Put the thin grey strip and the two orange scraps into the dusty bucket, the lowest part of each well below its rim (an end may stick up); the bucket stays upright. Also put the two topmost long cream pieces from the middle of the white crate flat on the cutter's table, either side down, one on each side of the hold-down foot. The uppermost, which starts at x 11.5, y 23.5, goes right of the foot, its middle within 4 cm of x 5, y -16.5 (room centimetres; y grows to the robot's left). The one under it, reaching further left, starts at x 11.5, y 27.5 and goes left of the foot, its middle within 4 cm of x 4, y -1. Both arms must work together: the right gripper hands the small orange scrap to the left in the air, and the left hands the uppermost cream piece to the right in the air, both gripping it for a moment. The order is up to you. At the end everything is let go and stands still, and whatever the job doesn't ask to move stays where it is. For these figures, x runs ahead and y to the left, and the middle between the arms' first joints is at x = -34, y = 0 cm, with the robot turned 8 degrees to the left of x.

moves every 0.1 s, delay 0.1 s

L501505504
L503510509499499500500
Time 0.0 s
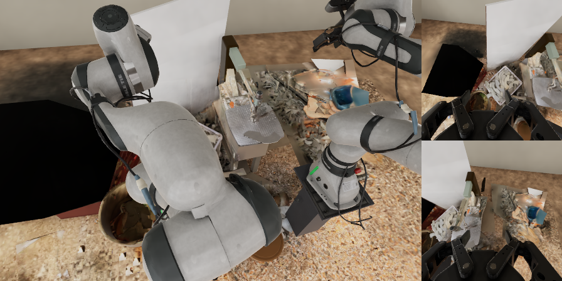C553 R612651474485588545595501530089e647601327 L440647420484587546595501531089e506601284

L507524521498499499500
L511536534497498498500
L516552547496497497500
L521562557495496496500
L523568563494495495500
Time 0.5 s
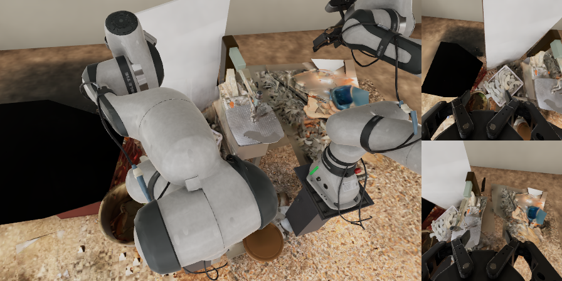C553 R612651474485588545595501530089e647601327 L442658428483589543595502532089e503593292

L523570566493495494500
L523571567493495494500
L522569569493495494500
L523567570494495494500
L522567570494495494500
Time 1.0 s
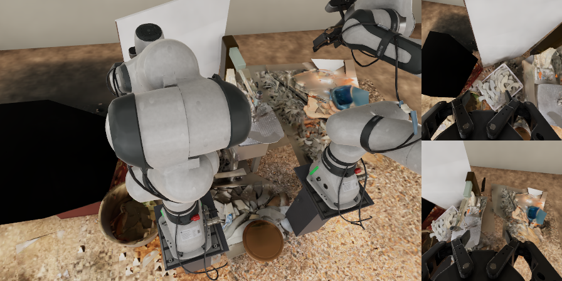C553 R612651474485588545595501530089e647601327 L450683448485593535593501537089e492576322

L524566568493495495495
L528564566493494495495
L536562564493494494500
L541559562493493494500
L548556558493493494500
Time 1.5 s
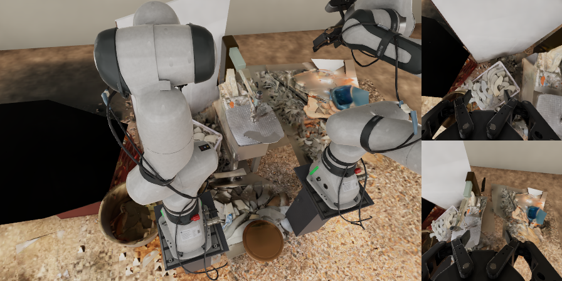C553 R612651474485588545595501530089e647601327 L461707467488596524591501542084e479575358

L553555553492493494500
L561552548490493494500
L566550545489492495500
L567548543489492496500
L567548542490492496500
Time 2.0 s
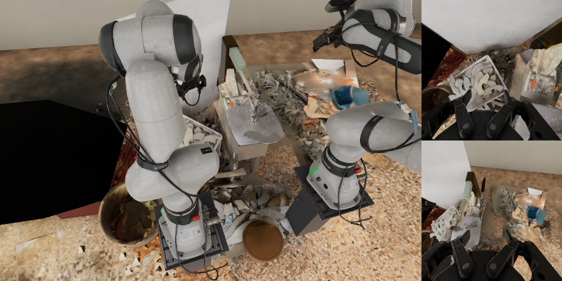C553 R612651474485588545595501530089e647601327 L484726483496599513587497549084e471587385

L566548542490493497500
L565549542491493498500
L565547543493494499500
L566545543495495499500
L553536537497497500500
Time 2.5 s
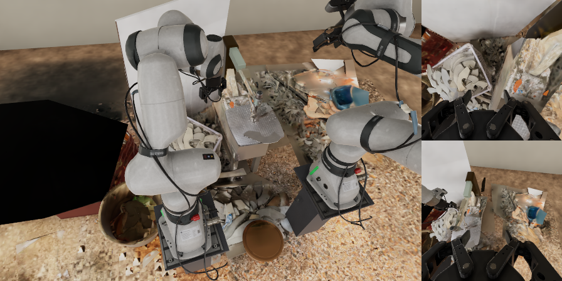C553 R612651474485588545595501530089e647601327 L510743495500600502584499555084e476605405

L540528531498497501500
L521516522
L508506516
L500500510
L498497506
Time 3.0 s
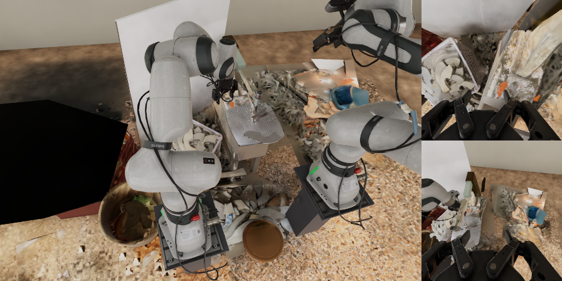C553 R612651474485588545595501530089e647601327 L523753503501600500583499556084e483618413

L498497504
L500497502
L501498501
hold
hold
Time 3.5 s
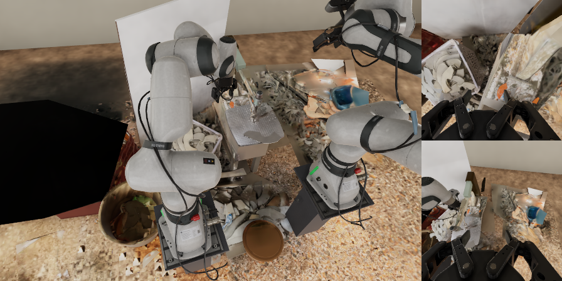C553 R612651474485588545595501530089e647601327 L522752504500600500582500557084e484618414

hold
hold
hold
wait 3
L501500501501500498494
L502501502502500497494
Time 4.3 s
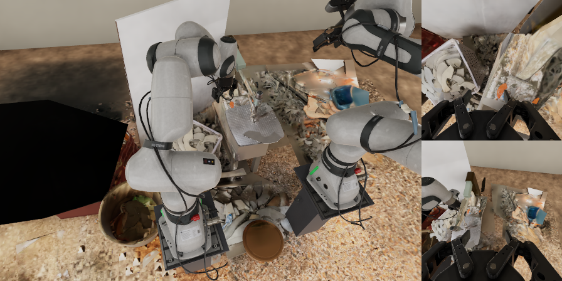C553 R612651474485588545595501530089e647601327 L522752504499600499582501557083e484619414

L504502505504499495481
L507503509506499492486
L509504510508498490473
L510504509508498488482
L511504507509498487468
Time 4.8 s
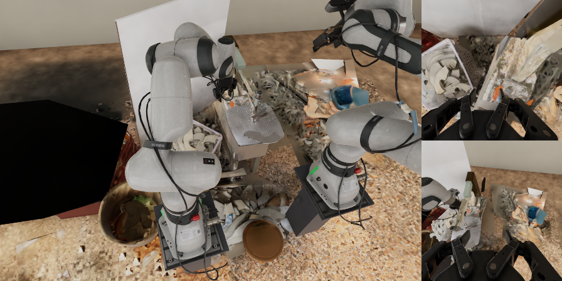C553 R612651474485588545595501530089e647601327 L524752507505600504580494560060e483619414

L511503507509499487476
L512503506509499487469
L512502506509499487478
L514502506508499488475
L515502506508499489484
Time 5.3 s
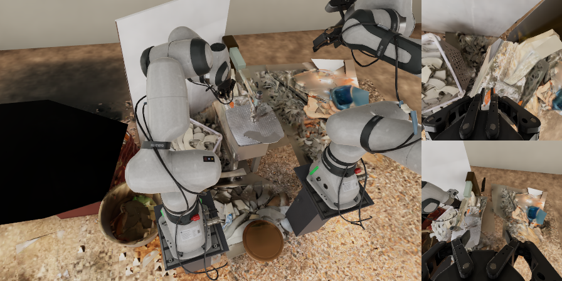C553 R612651474485588545595501530089e647601327 L527755512518597515575477562016e479622415

L520505505507500491488
L524508503505501493500
L528511502504501495500
L529512504503501497500
L523511506503501498500
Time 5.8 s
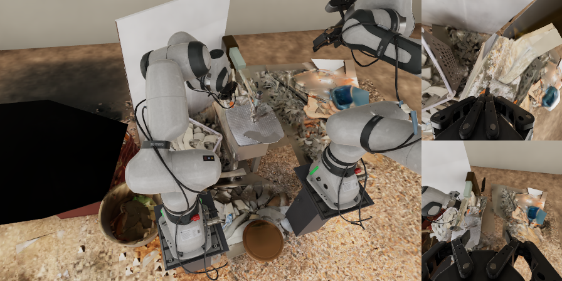C553 R612651474485588545595501530089e647601327 L533758512525595519572469561000e478626417

L515510507503501498500
L507508508503500499500
L502507507
L501506507
L502504506
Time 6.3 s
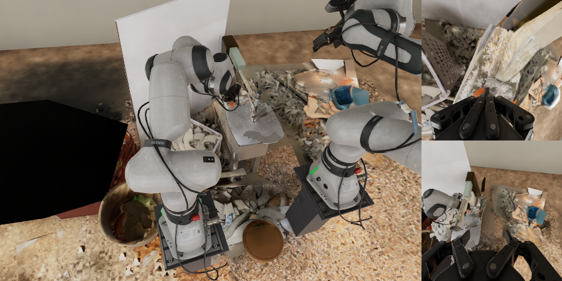C553 R612651474485588545595501530089e647601327 L537762513526595519572468561000e480630418

L502504505
L501504504
L501504503
L501504503
L501504503
L501504503
L501504503
L501504502
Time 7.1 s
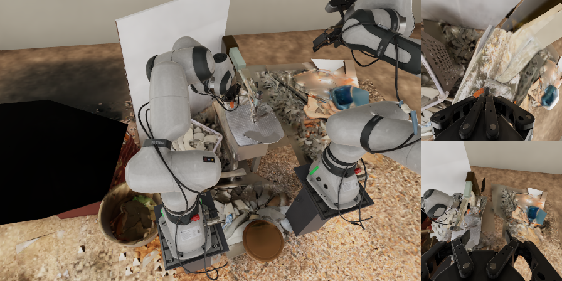C553 R612651474485588545595501530089e647601327 L537763514526594521572467561000e480630418

L501504500
L501504500
L501504499
L501504499
L501504499
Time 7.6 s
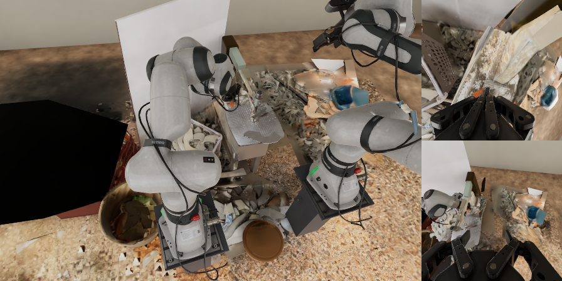C553 R612651474485588545595501530089e647601327 L537763514526594522572466560000e481631418

L500504499
L500504499
L500502499
L500500499
L498500497
L495500496
L492500495
L489499493
L486499491
L484499489
L482500487
L480500485
L479500483
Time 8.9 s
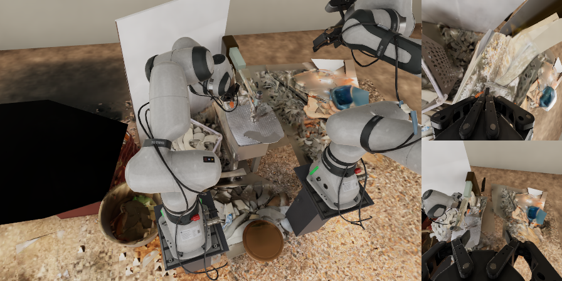C553 R612651474485588545595501530089e647601327 L536763515527593524571464560000e480631418

L479500482
L479500481497501501500
L479500480497502501500
L481500480497502501500
L483499480497502501500
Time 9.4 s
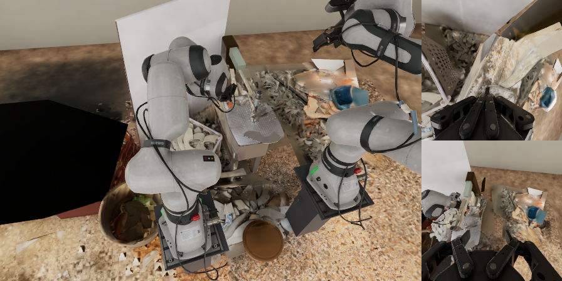C553 R612651474485588545595501530089e647601327 L532763515527593524571464560000e478630418

L486499481497502500500
L489499481497502500500
L490494482497501500500
L490489482497501501500
L490482481497501501500
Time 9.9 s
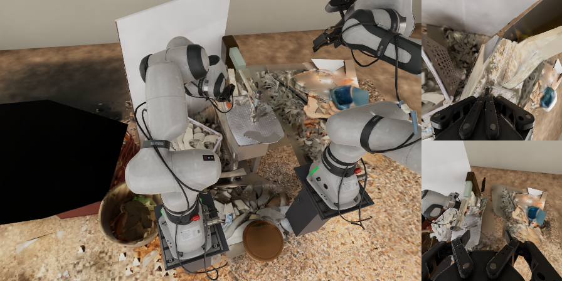C553 R612651474485588545595501530089e647601327 L530763514527593524571464560000e476629418

L490475481497501501500
L490471480495500504514
L491469479492498506514
L492472476489496509529
L493474475488493511520
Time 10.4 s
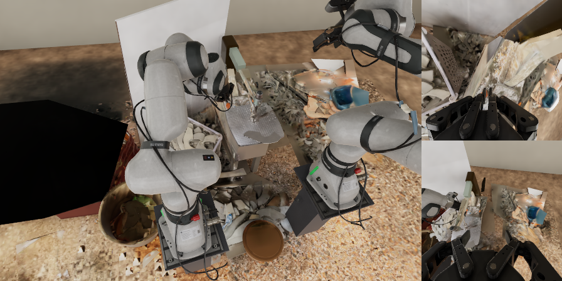C553 R612651474485588545595501530089e647601327 L527759511524595521571468562013e477625416

L494477474487492513536
L494478475487491514530
L493479478487491514538
L493480481488491513529
L493482485490493510527
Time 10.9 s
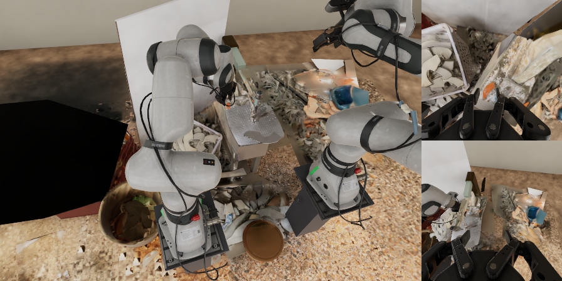C553 R612651474485588545595501530089e647601327 L527756504509599508569488572051e485618414

L493484488492494508518
L493486491495495505509
L493488493497497504500
L494488494497498502500
L495488494498498502500
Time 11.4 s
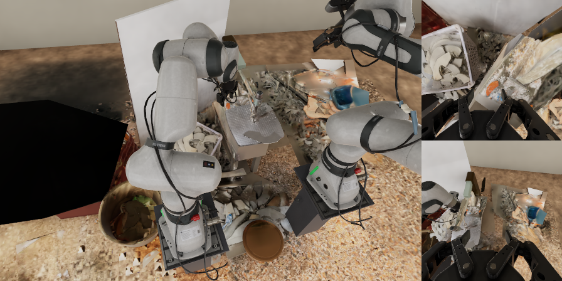C553 R612651474485588545595501530089e647601327 L526754502502600502566497575073e489617413

L495488494498498502500
L496489495
L497491495
L499495496
L500499496
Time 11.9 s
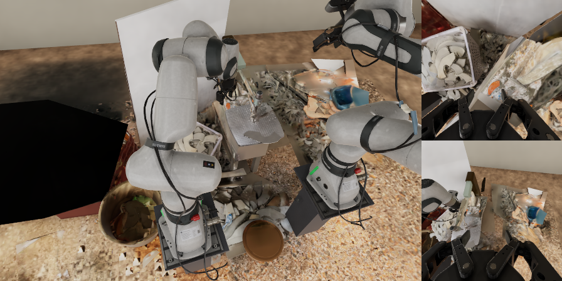C553 R612651474485588545595501530089e647601327 L525751502500600500564500576073e489616412

L500502496
L500502496
L500501498
L500500500
hold
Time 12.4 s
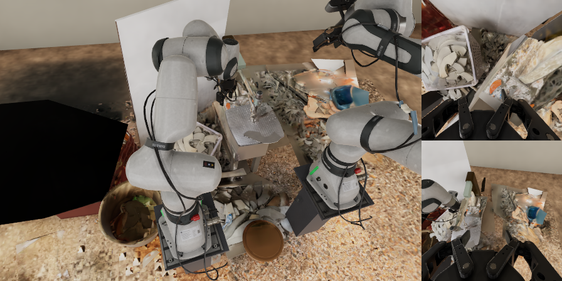C553 R612651474485588545595501530089e647601327 L525752500500600499564501576073e489615412

L500499502
L500500502
L500501502
L500501502
L500501502
hold
